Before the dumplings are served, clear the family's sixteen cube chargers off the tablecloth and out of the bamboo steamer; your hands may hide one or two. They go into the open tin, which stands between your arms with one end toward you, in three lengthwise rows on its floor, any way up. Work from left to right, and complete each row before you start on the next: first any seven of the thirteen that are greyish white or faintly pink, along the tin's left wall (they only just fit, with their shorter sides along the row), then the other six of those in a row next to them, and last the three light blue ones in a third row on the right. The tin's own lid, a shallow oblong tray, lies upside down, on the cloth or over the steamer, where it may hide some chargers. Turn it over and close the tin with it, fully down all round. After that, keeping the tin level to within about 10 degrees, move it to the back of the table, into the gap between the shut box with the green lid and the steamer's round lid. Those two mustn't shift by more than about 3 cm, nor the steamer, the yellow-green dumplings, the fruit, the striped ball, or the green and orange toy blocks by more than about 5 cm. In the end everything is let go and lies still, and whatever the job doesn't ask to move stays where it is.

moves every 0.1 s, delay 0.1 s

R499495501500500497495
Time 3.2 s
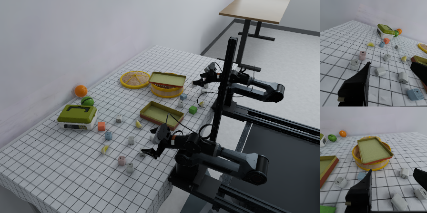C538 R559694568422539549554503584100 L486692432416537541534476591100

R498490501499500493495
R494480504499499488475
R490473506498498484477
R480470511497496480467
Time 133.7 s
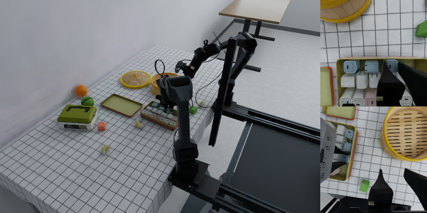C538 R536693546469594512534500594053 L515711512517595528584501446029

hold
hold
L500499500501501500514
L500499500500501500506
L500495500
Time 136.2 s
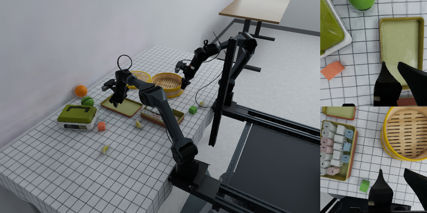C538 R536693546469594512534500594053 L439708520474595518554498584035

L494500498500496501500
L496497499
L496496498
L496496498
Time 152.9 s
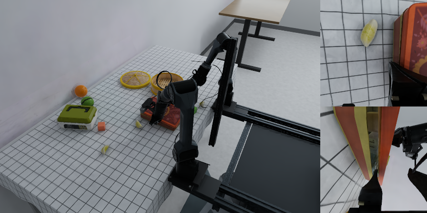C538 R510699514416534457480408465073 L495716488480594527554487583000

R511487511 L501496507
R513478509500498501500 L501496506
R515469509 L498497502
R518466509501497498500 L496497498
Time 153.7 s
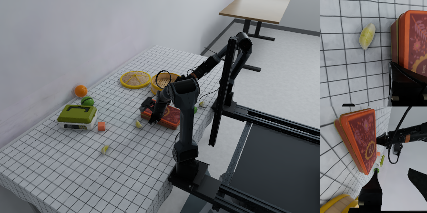C538 R518685519418533452482408466073 L494715489480593529555486582000

R499496506 L498501491
R498497506 L498500492
R498497505 L498500492
R498496505 L498500492
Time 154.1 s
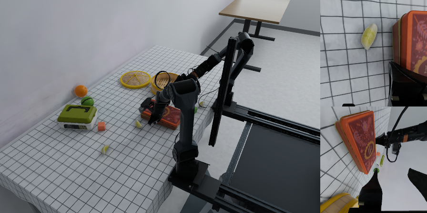C538 R519684519419534452482408466073 L493715488480593529555486582000

R498497504 L499500493
R498498503 L499501495
L500501497
L500500499
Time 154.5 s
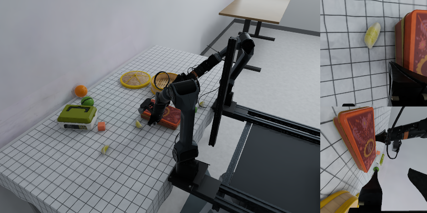C538 R518683520418534454482408465073 L493715486480594529555486583000

hold
hold
L500488500
L500476500
L500457500
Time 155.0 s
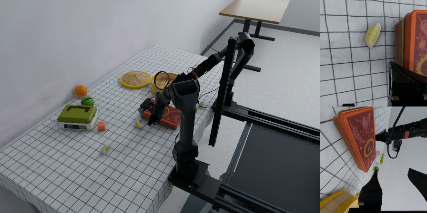C538 R518683520418534454482408465073 L493713486480594529554486583000

L500443501
L500440500
L501442499
L504456500498501499500
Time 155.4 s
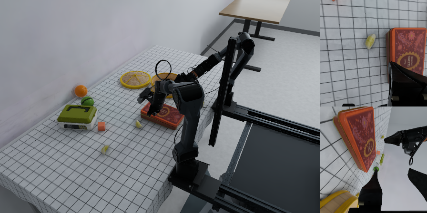C538 R518683520418534454482408465073 L492696486480593529554486583000

L508468501497500499500
L521472505496499498520
L534470508494499497520
L547469510496498498538
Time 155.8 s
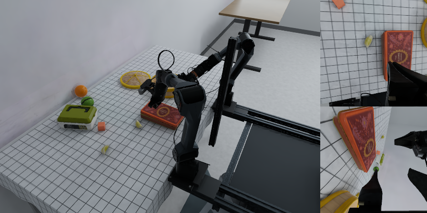C538 R518683520418534454482408465073 L496685487482595527554487583012

L554472509497497500526
L559493506497496502538
L560508504497495503526
L557538501494494505518
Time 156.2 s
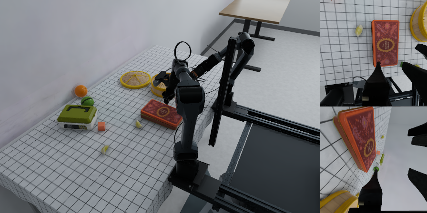C538 R518683520418534454482408465073 L515677490482595525553488584062

L554562498490492508506
L545582496492493509500
L538589498497495508500
L522572501501497505500
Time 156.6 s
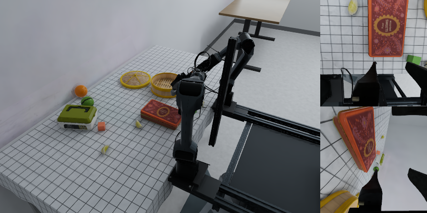C538 R518683520418534454482408465073 L532696489474595515548500588074

L512553503502499503500
L502528505
L496513504
L493506505
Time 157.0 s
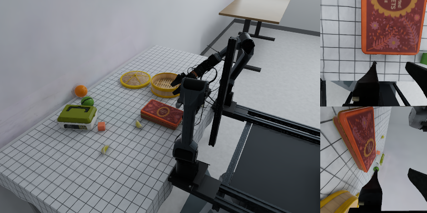C538 R518683520418534454482408465073 L537712489472595516547499588074

L490504505
L487504506
L487504506
L488503507
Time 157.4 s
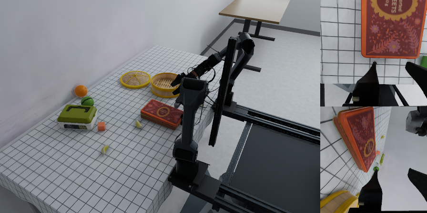C538 R518683520418534454482408465073 L534713491472594517546498589074

L490503507
L492502506
L494502506
L494502505
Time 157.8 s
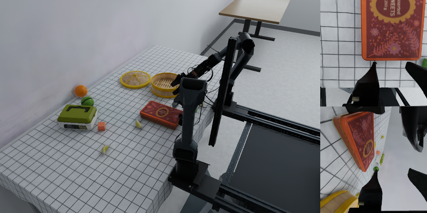C538 R518683520418534454482408465073 L532713491472595517547499588074

L495502504
L500502501
L505502499
L510502496
L513502494
L510502494
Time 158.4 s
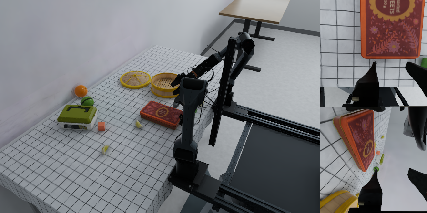C538 R518683520418534454482408465073 L534713491472595517547498588074

L504502495498500503500
L500502496498500503500
L498502497498500503500
L498502498
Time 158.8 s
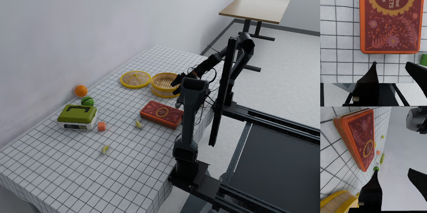C538 R518683520418534454482408465073 L536713490472595517547498588074

L499502498
L499502499
L499502500
hold
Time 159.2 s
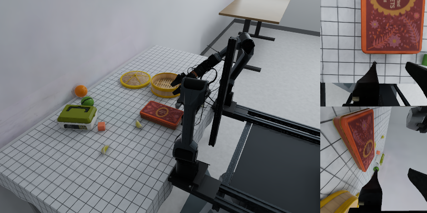C538 R518683520418534454482408465073 L536713490470594516547500588074

hold
hold
hold
R498491509500502503500 L497500502
R495482517499505506500 L493500504
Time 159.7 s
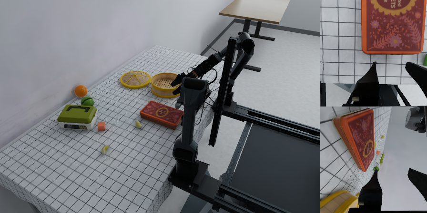C538 R518683521417534455482408465073 L536714490470594516547501588074

R494466530499509511500 L488501505501501500500
R494455537499511515500 L484501507
R497449543500513517500 L482501510501502501500
R501448543501513517500 L480501510
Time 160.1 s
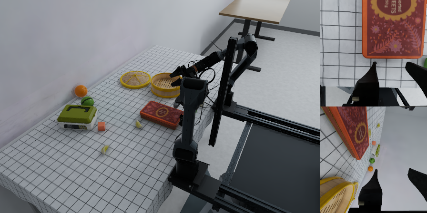C538 R516672532409523465489406466073 L533714491469594516547500588074

R505454537502511515500 L476501513501502501500
R507461530503509513500 L469500516502501502500
R506476517502505508500 L462499520502501502500
R504487507501502505500 L458499523502502503500
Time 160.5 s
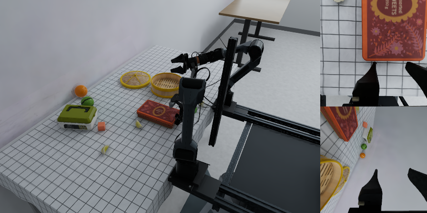C538 R517658545403508478500406465073 L526714494469594516547500588074

R502495501 L453498526503502503500
R501497499 L450498527503502504500
R501498499 L447497529503502504500
L445497530503502504500
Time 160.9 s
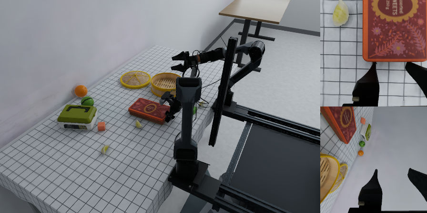C538 R517656546402506480502407464073 L513715501466593517547501588074

L443496532504503504500
L442496533504503504500
L441495534504503504500
L441494534504503504500
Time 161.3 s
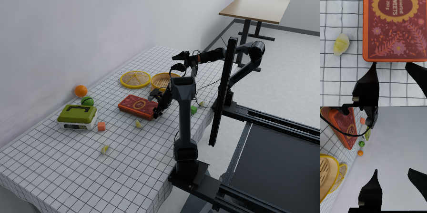C538 R517656546402505479502407464073 L496716509463591517548502588074

L441493534505502504500
L442493534505502503500
L444493532505502503500
L445493531504502503500
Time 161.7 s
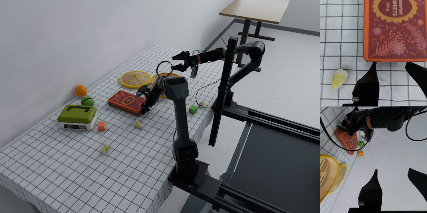C538 R517655546402505479503407464073 L479716519461590520549502587074

L448492528504501503500
L451492526504501503500
L455491523504501503500
L458492521504500503500
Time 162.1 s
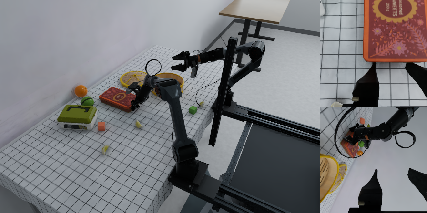C538 R517655546402505479503407464073 L464717528459589522550502587074

L463492517504500503500
L466492515503500503500
L473492510503500502500
L478492507503500502500
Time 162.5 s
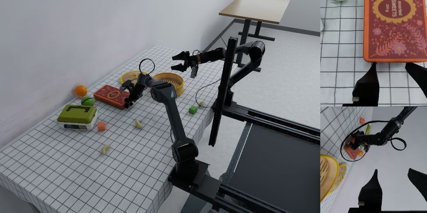C538 R517655546402505479503407464073 L455717534457587523550502587074

L489492501503500501500
L498491497503500501500
L507484492503500501500
L516475488504500502500
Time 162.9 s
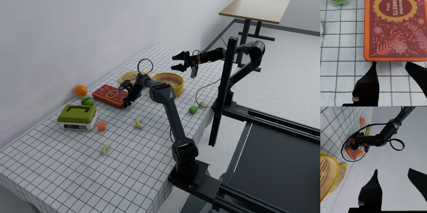C538 R517655546402505479503407464073 L453717534457588522550503587074

L521460487505500504500
L526450489506501505500
L527446490506501505500
L526446489506501504500
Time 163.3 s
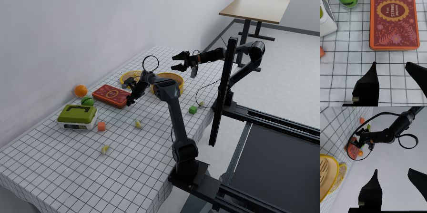C538 R517655546402505479503407464073 L460707529454586523549503587074

L519459490504500503500
L513471491503500502500
L507484494
L503491496
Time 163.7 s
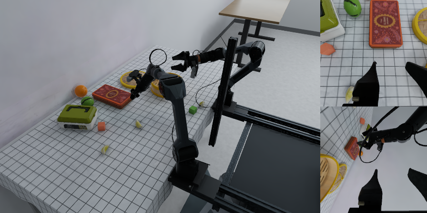C538 R517655546402505479503407464073 L466695527451583527550501587074

L501494498
L501494499
L501494499
L501493499
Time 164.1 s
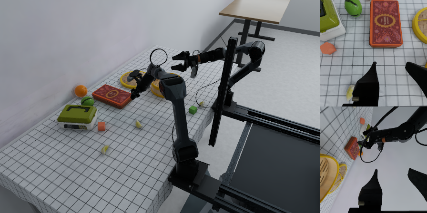C538 R517655546402505479503407464073 L466695526451583527549501587074

L501494500
L500496501
L500498501
hold
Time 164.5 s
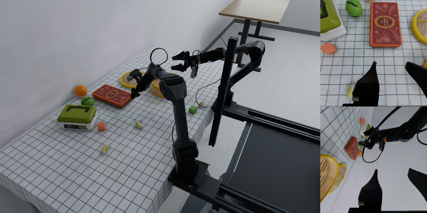C538 R517656546402505479503407464073 L466694526451583527549501587074

hold
hold
hold
hold
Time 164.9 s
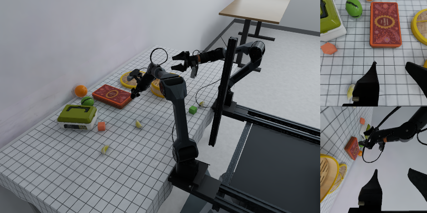C538 R517656546402505479503407464073 L466694526451583527549501587074

hold
hold
hold
hold
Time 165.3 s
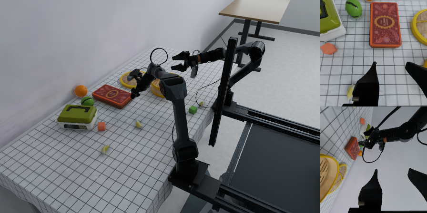C538 R517656546402505479503407464073 L466694526451583528550500587074

hold
hold
hold
hold
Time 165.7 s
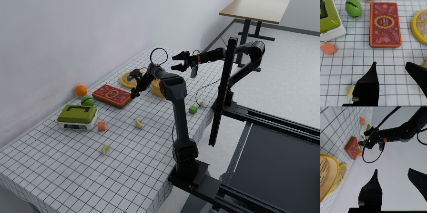C538 R517656546402505479503407464073 L466693526451583528550500587074

done
